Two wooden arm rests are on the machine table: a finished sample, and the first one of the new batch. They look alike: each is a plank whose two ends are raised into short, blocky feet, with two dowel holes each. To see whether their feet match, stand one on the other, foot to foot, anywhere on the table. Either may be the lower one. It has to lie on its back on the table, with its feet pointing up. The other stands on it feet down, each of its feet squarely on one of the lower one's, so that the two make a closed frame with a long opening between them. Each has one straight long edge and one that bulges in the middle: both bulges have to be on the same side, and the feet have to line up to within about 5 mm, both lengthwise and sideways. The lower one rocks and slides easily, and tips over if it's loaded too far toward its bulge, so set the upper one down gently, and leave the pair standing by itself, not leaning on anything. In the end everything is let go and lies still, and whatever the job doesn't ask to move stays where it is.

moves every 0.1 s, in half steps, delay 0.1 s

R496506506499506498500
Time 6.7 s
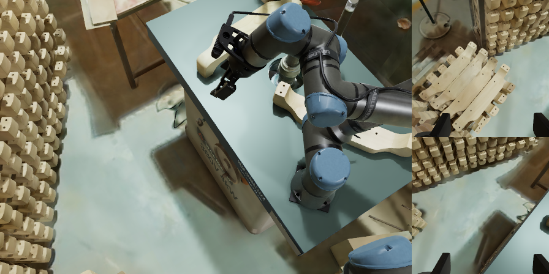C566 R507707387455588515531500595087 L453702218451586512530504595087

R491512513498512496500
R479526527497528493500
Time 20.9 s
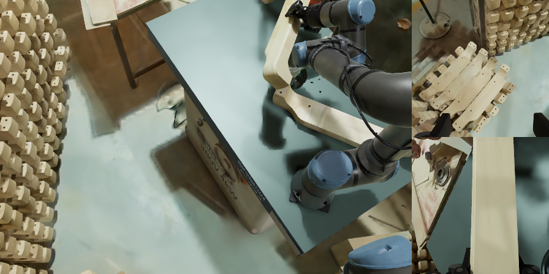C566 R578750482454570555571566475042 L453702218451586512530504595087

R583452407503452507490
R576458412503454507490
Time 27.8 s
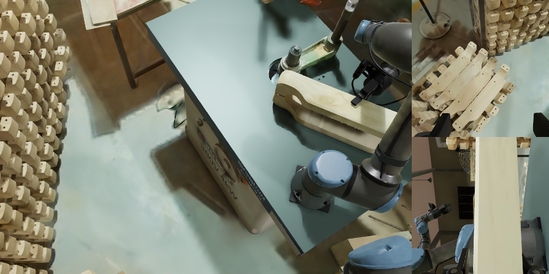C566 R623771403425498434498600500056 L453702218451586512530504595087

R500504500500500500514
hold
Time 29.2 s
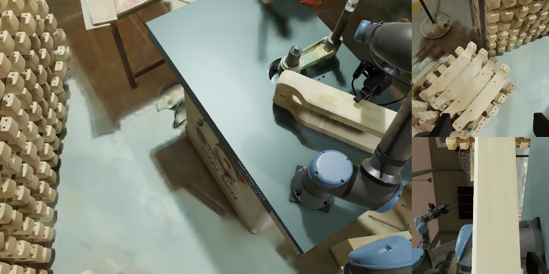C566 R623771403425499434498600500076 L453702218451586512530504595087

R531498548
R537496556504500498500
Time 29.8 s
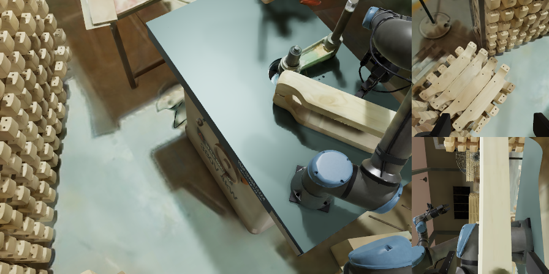C566 R631769415425504434501600505076 L453702218451586512530504595087

R509434516534500482500
R506438508533500485500
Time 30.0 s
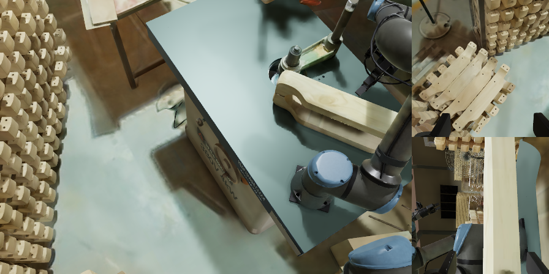C566 R632766417426511434505599512076 L453702218451586512530504595087

R504448505529500487500
R501466502518500492500
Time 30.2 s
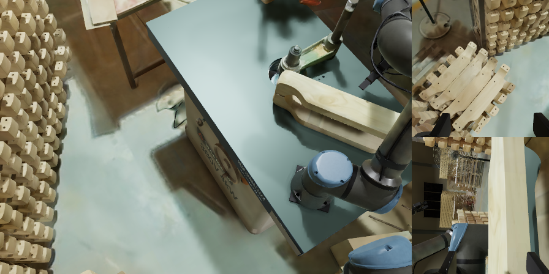C566 R633759418427524436510596524076 L453702218451586512530504595087

R500476500511500495500
R500490500
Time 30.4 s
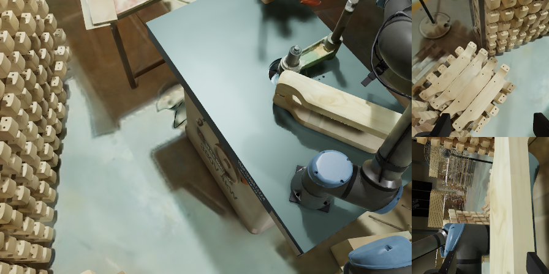C566 R633756418427529438513595529076 L453702218451586512530504595087

R500494500
hold
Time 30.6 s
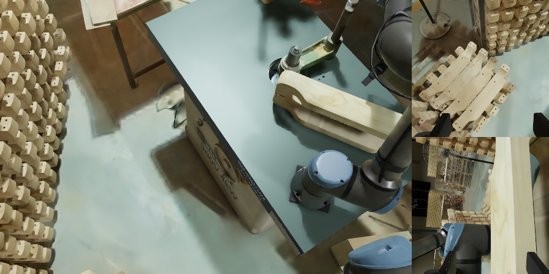C566 R633755418427530438513594530076 L453702218451586512530504595087

hold
hold
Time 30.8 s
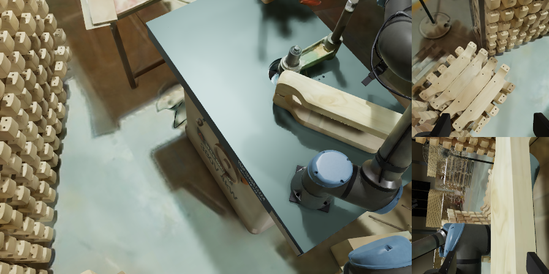C566 R633755418427530438513594530076 L453702218451586512530504595087

hold
hold
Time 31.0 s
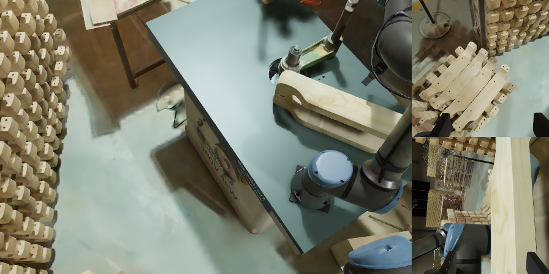C566 R633755418427530438513594531076 L453702218451586512530504595087

hold
hold
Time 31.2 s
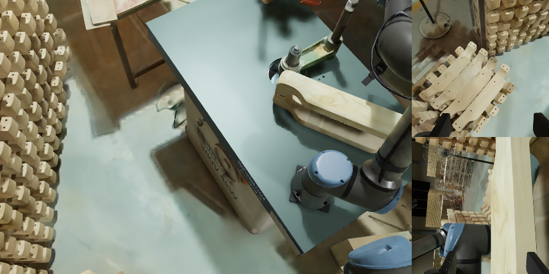C566 R633755418427530438513594531076 L453702218451586512530504595087

hold
hold
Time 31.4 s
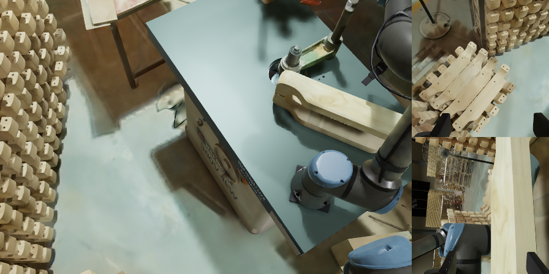C566 R633755418427530438513594531076 L453702218451586512530504595087

hold
hold
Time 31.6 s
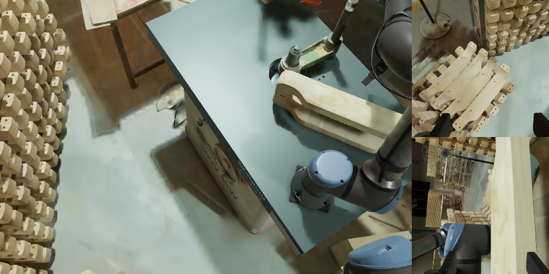C566 R633755418427530438513594531076 L453702218451586512530504595087

hold
hold
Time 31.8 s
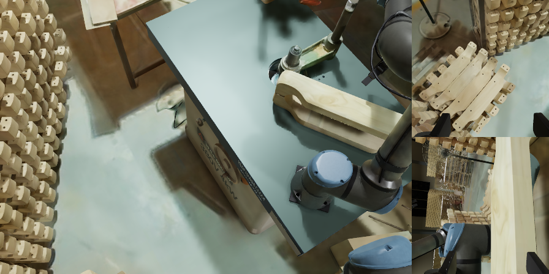C566 R633755418427530438513594531076 L453702218451586512530504595087

done
